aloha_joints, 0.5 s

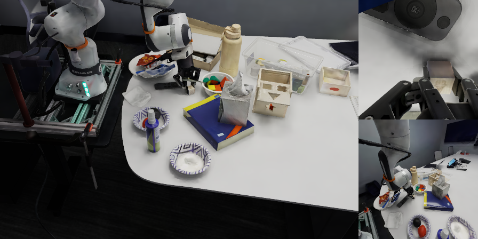R joints -27 30 38 -141 -88 145 141, 433 82 19, 20 -28 -94, 80 60 -1, 31. Camera 505 -1120 969, -7 72 -69, 99 10 0
[-0.475, 0.527, 0.662, -2.464, -1.542, 2.523, 2.469, 0.35]

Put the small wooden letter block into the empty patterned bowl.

[-0.491, 0.476, 0.686, -2.491, -1.492, 2.546, 2.437, 0.00]
